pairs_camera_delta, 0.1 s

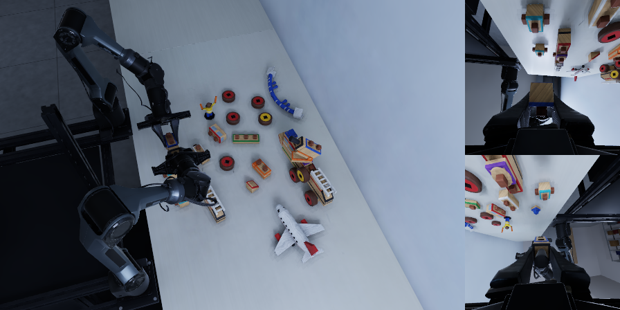R -166 -3 1134, -37 -37 85, -92 29 -27, 31. L -189 -41 1176, 29 95 -8, 94 -27 23, 31. Camera 1129, 0 -56 -83

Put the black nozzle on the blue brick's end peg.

R: position x=+2 y=+0 z=+2 rotation rx=-0.3 ry=+0.7 rz=+0.6 grip=-11 | L: position x=+1 y=-1 z=+3 rotation rx=+0.4 ry=-0.2 rz=-0.3 grip=-11
